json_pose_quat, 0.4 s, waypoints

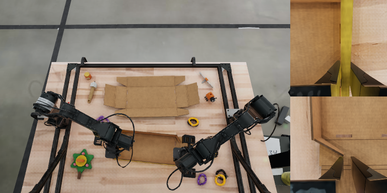R -179 -165 42, 2 24 -97, 100 -9 0, 9. L -109 168 24, -1 -1 -100, 9 100 -1, 8. Camera -301 6 1047, 41 1 -91, 0 -100 -1
{"right": {"position": [-0.179, -0.165, 0.042], "rotation": [0.081, -0.732, -0.670, -0.087], "gripper": 0.009}, "left": {"position": [-0.109, 0.168, 0.024], "rotation": [0.004, -0.047, -0.999, 0.004], "gripper": 0.008}}

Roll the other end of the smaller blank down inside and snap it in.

{"right": {"position": [-0.167, -0.184, 0.049], "rotation": [0.105, -0.728, -0.668, -0.113]}, "left": {"rotation": [0.003, -0.046, -0.999, 0.006], "gripper": 0.000}}
